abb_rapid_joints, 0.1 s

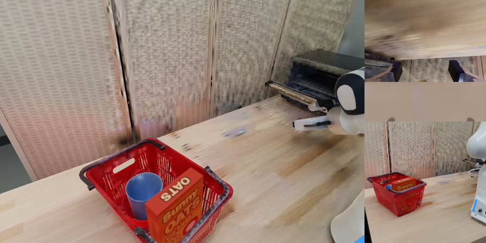R joints -19 14 -27 -160 147 128 -124, 316 -266 79, 78 -26 -56, 32 95 0, 81. Camera 8 477 502, 72 -45 -53, -54 -84 -2
MoveAbsJ [-19.0,13.7,-26.7,-160.0,147.5,128.3,-123.7], vmax, fine, tool0;
g_MoveTo 81.1;

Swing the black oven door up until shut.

MoveAbsJ [-17.7,10.3,-26.0,-159.8,149.5,132.7,-123.8], vmax, fine, tool0;
g_MoveTo 81.8;
